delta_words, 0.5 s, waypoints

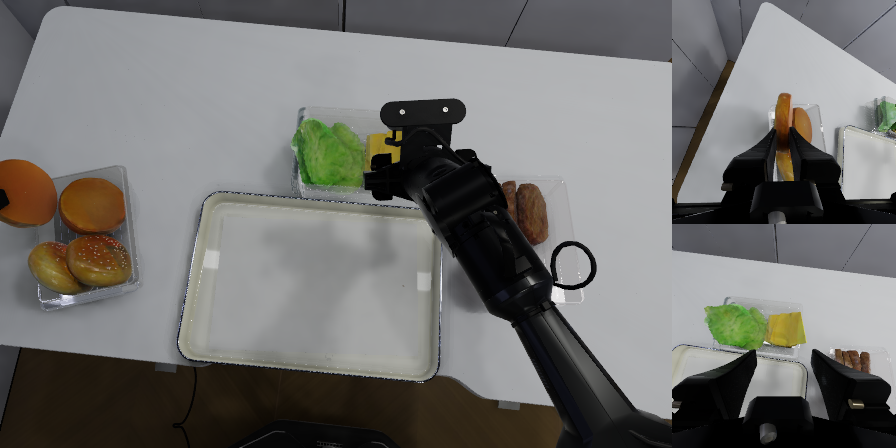R 107 596 283, -3 84 55, 100 -1 6, 72. L -441 618 244, 20 81 55, 94 -33 13, 16. Camera 759, 1 95 33, 100 -1 0

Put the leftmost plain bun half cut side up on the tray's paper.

R right 0 close 1 L right 44 up 41 near 1 tipaway 11 cw 10 tipleft 18 close 1
